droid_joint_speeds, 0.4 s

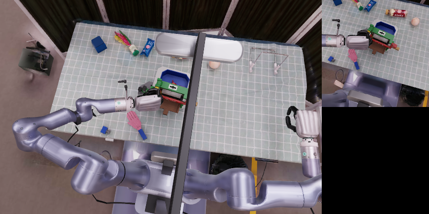R joints 9 -50 -5 -85 -88 92 19, 325 -473 271, 41 56 -72, 84 9 54, 3, tips -24 97 102, -45 102 130, -41 79 80, -55 82 68, -71 77 58. L joints -22 -67 -43 -106 -12 -34 205, 359 88 238, 69 -11 -72, -19 -98 -3, 14, tips 8 102 115, 29 112 145, 33 77 94, 46 80 80, 63 78 73. Camera 20 15 1177, 28 4 -96, 14 -99 0

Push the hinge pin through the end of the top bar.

[0.00, 0.00, 0.00, 0.00, 0.00, 0.00, 0.00, 0.96, 0.000, 0.000, 0.000, 0.000, 0.000, 0.000, 0.000, 0.000, 0.000, 0.000, 0.000, 0.000, 0.000, 0.000, 0.000, -0.02, 0.01, 0.01, 0.00, 0.00, 0.01, -0.02, 0.68, 0.000, 0.000, 0.000, 0.000, 0.003, 0.001, 0.000, 0.000, 0.000, 0.000, 0.000, 0.000, 0.000, 0.000, 0.000]
